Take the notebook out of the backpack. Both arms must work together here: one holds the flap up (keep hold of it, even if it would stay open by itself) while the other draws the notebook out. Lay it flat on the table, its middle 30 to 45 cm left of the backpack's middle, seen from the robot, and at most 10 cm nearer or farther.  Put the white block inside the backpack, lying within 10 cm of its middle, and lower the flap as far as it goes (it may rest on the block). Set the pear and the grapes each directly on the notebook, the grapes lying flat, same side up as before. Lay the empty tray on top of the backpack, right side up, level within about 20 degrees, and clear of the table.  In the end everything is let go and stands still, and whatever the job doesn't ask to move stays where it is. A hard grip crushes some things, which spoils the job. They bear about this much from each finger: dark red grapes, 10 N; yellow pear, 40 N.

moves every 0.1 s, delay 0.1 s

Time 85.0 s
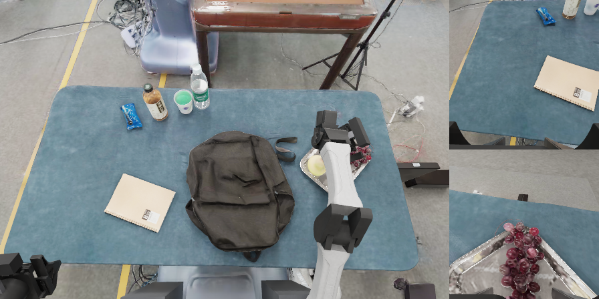C567 R612706331584554508512496401075 L394663242490569572599507507050

R506493502
R506494501
R506493501
R506494501
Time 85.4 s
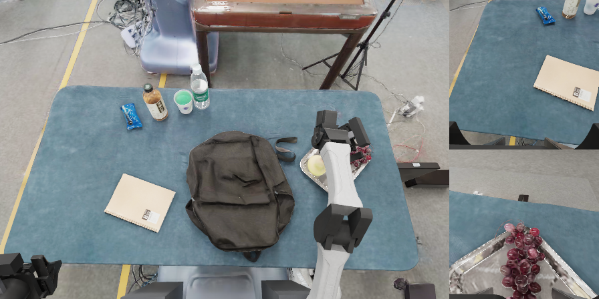C567 R612706331584554508512496401075 L395663242490569572600507507050

R506494501
R506494501
R506494501
R506494501
R506494501
R506494501
R506494501
R506493501
R505494501
R504494501
R502494502
R502494502
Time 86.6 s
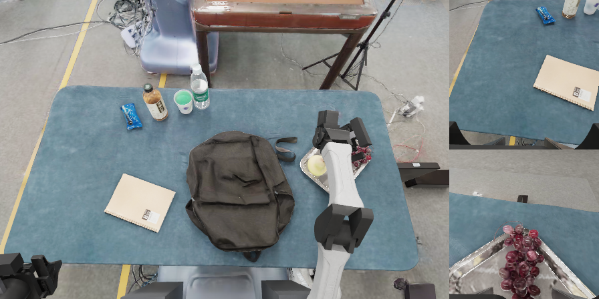C567 R613706331584554507511496401075 L395663242490569572600507507050

R502494502
R502494502
R502494502
R502494502
R504497503
R507500504
R510505505
R512511504
R512515503
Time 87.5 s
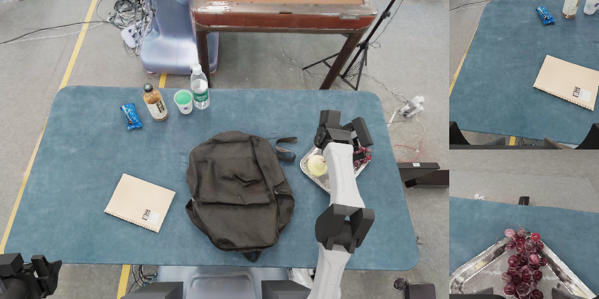C567 R615706333584553509510500401075 L395663242490569572600507507050

R510518501
R508519499497499501500
R507521498496499501500
R507524496495499502500
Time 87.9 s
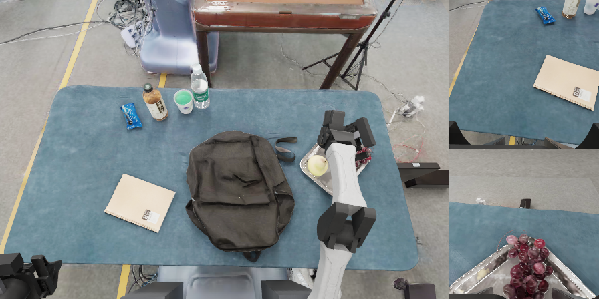C567 R619708334585552509510502400075 L395663242490569572600507507050

R507526495495499502500
R507526495495499502500
R505524495495498502500
R503523496495498503500
